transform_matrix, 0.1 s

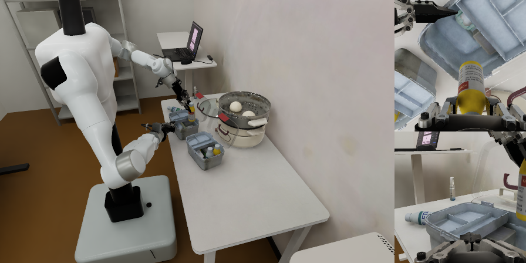R 352 154 98, 50 84 -20, 86 -51 0, 0. L 451 138 180, 48 -22 -85, 43 90 1, 40. Camera 268 -931 822, 16 79 -59, 98 -20 0
right matrix: 0.097 0.858 0.505 0.352 0.171 -0.514 0.841 0.154 0.981 0.005 -0.196 0.098; gripper: 0.000
left matrix: -0.764 0.433 0.479 0.451 0.370 0.901 -0.224 0.138 -0.529 0.007 -0.849 0.180; gripper: 0.040

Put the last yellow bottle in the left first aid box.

right matrix: 0.102 0.860 0.501 0.352 0.180 -0.511 0.840 0.153 0.978 0.004 -0.207 0.095
left matrix: -0.764 0.431 0.480 0.451 0.369 0.902 -0.224 0.138 -0.529 0.005 -0.848 0.180; gripper: 0.026
